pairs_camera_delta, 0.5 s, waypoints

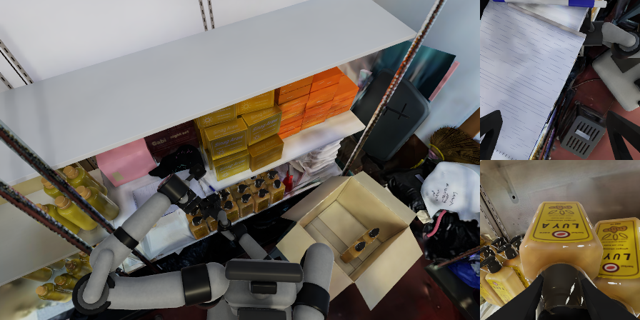R -188 172 1264, -75 -51 41, 65 -47 60, 26. L -196 126 974, 1 28 96, 74 65 -19, 89. Camera 1441, 0 -54 -84

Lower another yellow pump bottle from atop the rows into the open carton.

R: position x=+25 y=-23 z=-20 rotation rx=-22.8 ry=-26.8 rz=+8.1 grip=-26 | L: position x=+0 y=+0 z=+0 rotation rx=-0.1 ry=+0.0 rz=+0.0
